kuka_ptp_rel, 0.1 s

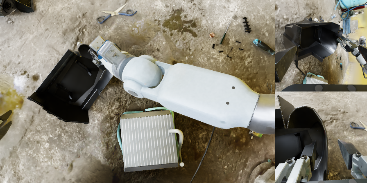R joints -1 68 -75 77 73 -20 17, 556 74 176, 48 44 -76, 77 -63 13, 39. L joints -26 -42 162 -111 165 -32 83, 320 297 268, 80 -41 -44, 28 -39 87, 100. Camera 306 8 878, 14 -11 -98, -1 -99 11

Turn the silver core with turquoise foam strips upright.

R: PTP_REL {A1 1.06, A2 -3.26, A3 0.27, A4 4.90, A5 0.73, A6 -1.33, A7 1.46}
R: GRIP(40.6)
L: GRIP(101.4)
